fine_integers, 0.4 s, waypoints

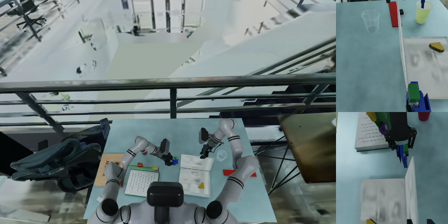R 366 -235 223, -13 32 -94, 98 -11 -18, 29. L 357 -39 126, -7 -59 -80, -99 12 0, 22. Camera -72 -48 1233, 62 4 -78, 2 -100 -3
36589,-23454,22302,-21137,-18367,-1620,2860,35725,-3882,12645,17307,-19461,5769,2188

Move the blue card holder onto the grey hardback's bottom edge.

36129,-22514,19528,-21142,-18316,-1623,2588,35742,-3899,12714,17291,-19463,5777,0
